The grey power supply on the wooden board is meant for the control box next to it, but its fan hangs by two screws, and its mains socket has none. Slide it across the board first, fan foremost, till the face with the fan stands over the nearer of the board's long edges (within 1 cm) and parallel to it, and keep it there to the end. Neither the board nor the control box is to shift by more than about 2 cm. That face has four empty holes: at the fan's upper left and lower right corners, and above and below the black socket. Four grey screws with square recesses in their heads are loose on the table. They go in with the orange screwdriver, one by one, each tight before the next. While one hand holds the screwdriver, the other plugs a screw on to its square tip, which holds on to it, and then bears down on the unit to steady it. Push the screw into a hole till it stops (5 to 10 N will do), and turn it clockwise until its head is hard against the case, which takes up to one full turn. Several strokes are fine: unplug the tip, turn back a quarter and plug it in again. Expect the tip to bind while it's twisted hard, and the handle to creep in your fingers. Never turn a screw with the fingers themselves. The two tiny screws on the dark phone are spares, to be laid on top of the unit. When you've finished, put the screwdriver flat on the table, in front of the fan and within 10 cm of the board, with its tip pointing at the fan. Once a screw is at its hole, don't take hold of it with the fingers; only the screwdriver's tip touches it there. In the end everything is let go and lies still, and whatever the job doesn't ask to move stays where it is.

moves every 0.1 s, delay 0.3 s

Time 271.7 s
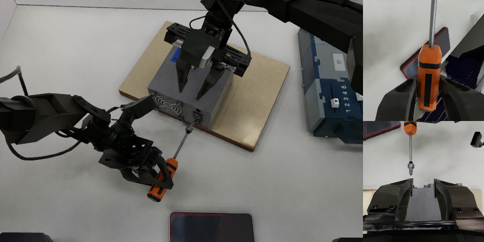C563 R501630331469587463588512454029 L485641292564569467564428472024

R508503512 L502498504
R505502510 L501498503
R503502508 L501498504
R504503508 L501498503
R503502507 L501498503
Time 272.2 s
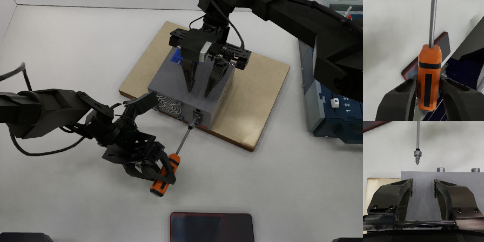C563 R505638336479588456590500456029 L486641294565569468563428472024

R504502507502500500500 L501497503
R504502506 L501498503
R504500505 L501497503
R502496506 L502498504
R502495506 L502497505
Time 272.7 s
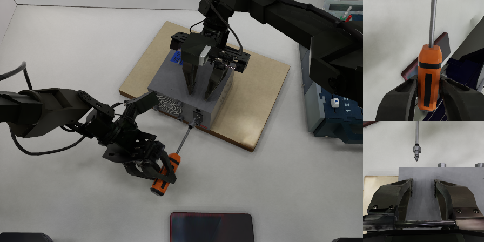C563 R505641337480588457590499456029 L486641294565569468563428472024

R503496505 L502498505
R502495506 L501498504
R502496506 L501498503
R503496505 L501497503
R502496506 L501497502
